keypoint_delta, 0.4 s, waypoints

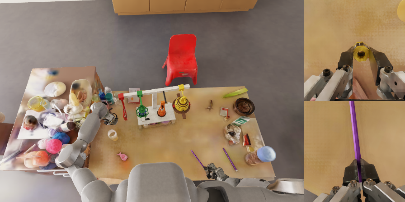R 371 1400 173, -28 85 46, 84 -2 54, 7. L -323 1370 508, 10 99 5, -48 10 -87, 21. Camera 1451, -1 89 46, 100 1 0

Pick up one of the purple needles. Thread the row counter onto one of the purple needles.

R478485517491494503475493500 L506457473539494534519493496
